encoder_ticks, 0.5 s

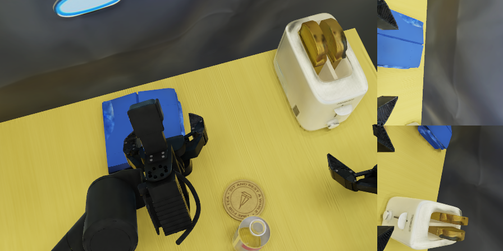R joints 25 -11 -31 -156 -3 72 41, 374 -328 205, 79 21 -57, 25 -97 0, 108. L joints -41 27 -49 -121 103 32 85, 494 8 249, 73 -17 -66, -7 -98 17, 100. Camera 163 66 1079, 35 -11 -93, -30 -95 0
2331,1926,1697,269,2017,2865,2516,108,1577,2356,1495,666,3216,2415,3017,100

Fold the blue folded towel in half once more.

done
